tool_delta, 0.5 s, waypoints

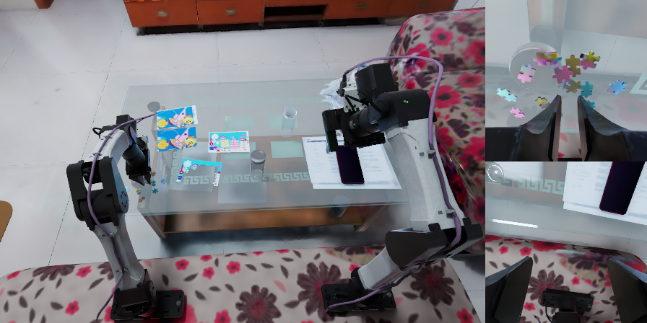R 264 592 445, -9 87 48, 98 0 18, 85. L -352 855 492, 1 99 10, 98 -3 18, 18. Camera 879, -1 83 56, 100 1 0

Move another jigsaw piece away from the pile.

R500500500500500500501 L510499489515507408508
